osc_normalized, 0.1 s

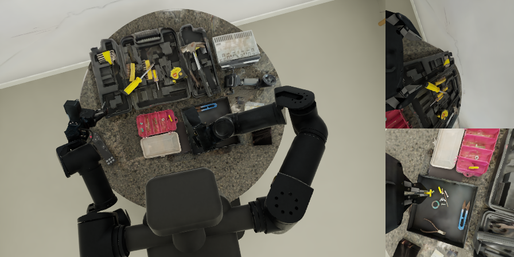R 222 -96 76, -1 -1 -100, 31 -95 0, 5. L 460 324 144, 77 -24 -59, -28 -96 2, 107. Camera 194 -41 1270, 7 -2 -100, -18 -98 0

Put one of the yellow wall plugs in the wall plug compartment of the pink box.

[0.012, 0.025, 0.023, 0.008, -0.006, 0.005, 1.00, 0.000, 0.000, 0.000, 0.000, 0.000, 0.000, -1.00]
